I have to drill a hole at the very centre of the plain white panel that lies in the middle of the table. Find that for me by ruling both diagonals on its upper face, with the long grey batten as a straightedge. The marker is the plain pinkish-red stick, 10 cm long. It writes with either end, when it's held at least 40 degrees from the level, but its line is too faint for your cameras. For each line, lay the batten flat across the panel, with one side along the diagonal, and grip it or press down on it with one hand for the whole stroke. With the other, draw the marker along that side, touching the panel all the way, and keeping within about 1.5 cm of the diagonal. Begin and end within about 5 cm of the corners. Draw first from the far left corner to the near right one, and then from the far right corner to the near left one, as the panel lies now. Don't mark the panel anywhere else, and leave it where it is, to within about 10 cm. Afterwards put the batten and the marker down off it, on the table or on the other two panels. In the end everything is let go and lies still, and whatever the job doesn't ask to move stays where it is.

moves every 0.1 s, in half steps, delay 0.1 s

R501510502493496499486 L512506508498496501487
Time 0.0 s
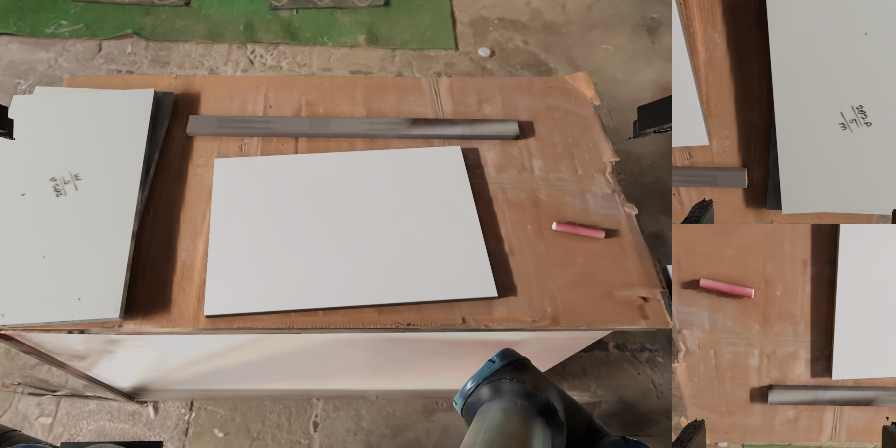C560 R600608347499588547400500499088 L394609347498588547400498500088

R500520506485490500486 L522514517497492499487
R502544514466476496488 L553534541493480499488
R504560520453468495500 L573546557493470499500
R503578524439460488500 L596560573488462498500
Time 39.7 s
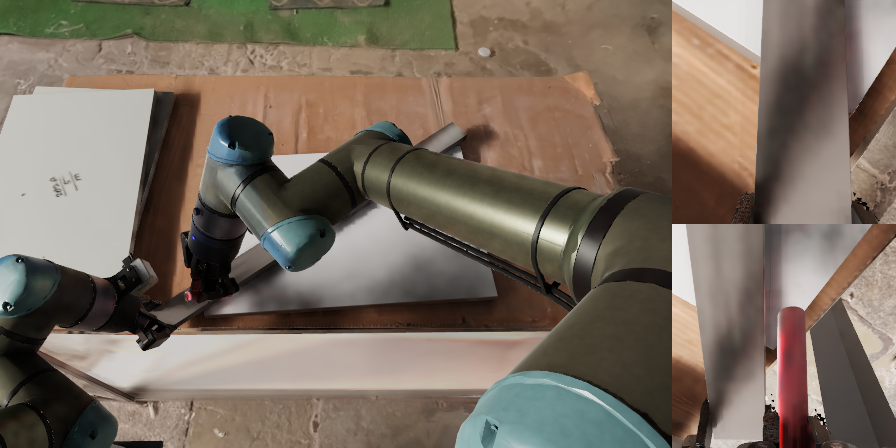C560 R449682325467591474561500421016 L425706321525595519560500420052

R646484531516492481490 L498500501500500500519
R649500528518490480490 L503488503500502500507
R649502528520490479490 L509476505
R649504528518490480490 L530456520499500503500
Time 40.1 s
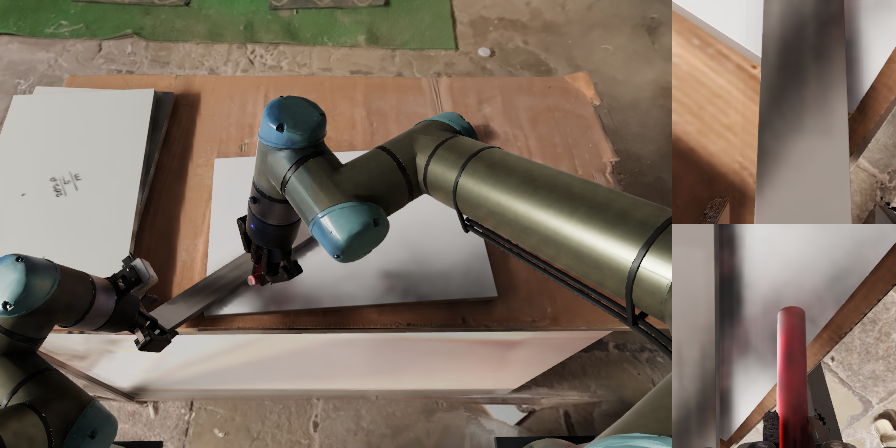C560 R475679330480596482566500425016 L425706321525595518560500420075

R651502527518490480490 L545448531
R651504527518490480490 L580454560494500507500
R651506527520490479490 L599470574493500509500
R649510528520492479490 L618490590490500513500
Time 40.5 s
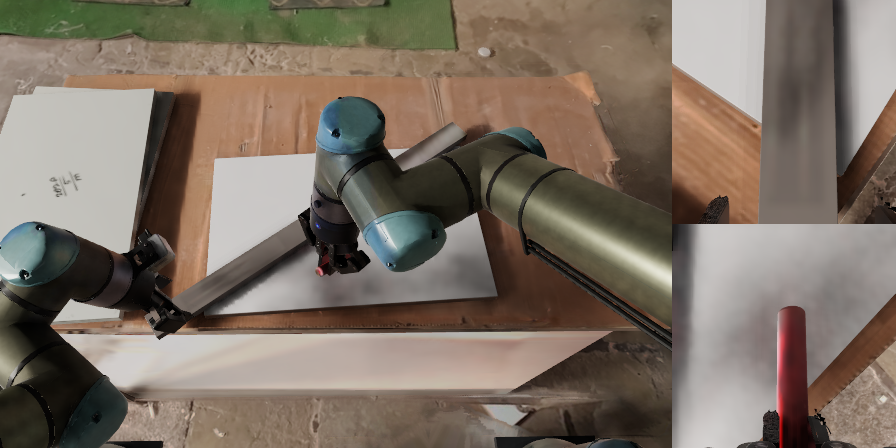C560 R502680335493599493570500429016 L435697329523596517560500420075

R648512529520492481490 L620496589491500515500
R648518529520490481490 L622502593490500513500
R647520527521490483490 L623500591490500513500
R649524526520490481490 L621502591490500513500
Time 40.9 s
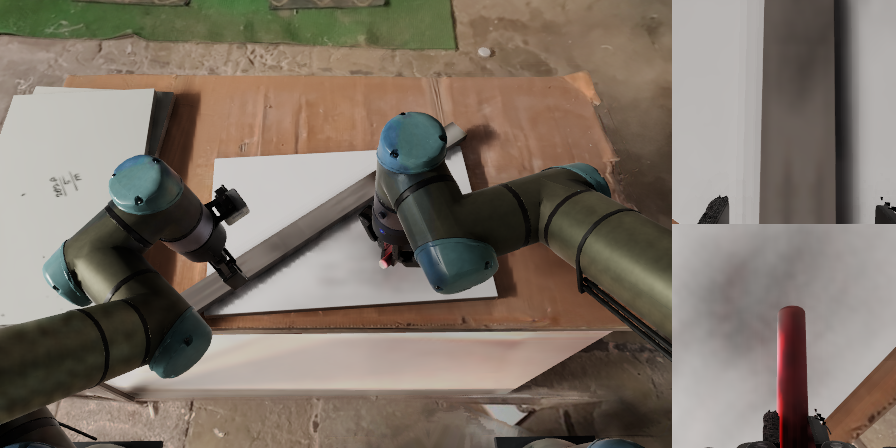C560 R528682341505600506574500433016 L457696345514598511560500420075

R649526526521490483490 L621500591491500515500
R647528527521490483490 L621502591491500515500
R647528527523490482490 L620502589490500513500
R647528527523492482490 L605504578491500510500
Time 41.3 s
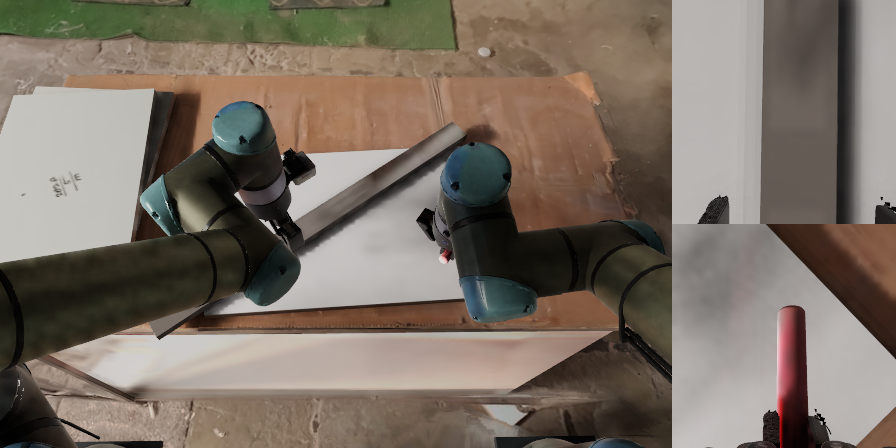C560 R555687346515597520579500438016 L479696362506600505560500420075

R648528524521490483490 L590502567493500509500
R643530524520492485490 L561502544494500507500
R639532524520490485490 L543500532496500506500
R609542519517494489490 L516502513
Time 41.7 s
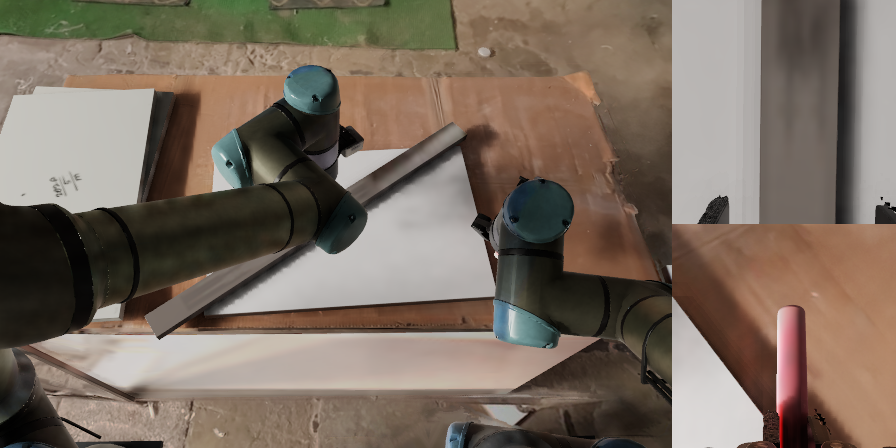C560 R581692351523591534582500443016 L494697373501600500560500420075

R582548512513494490490 L507502506
R539548506505498496490
R518542501
R500524500
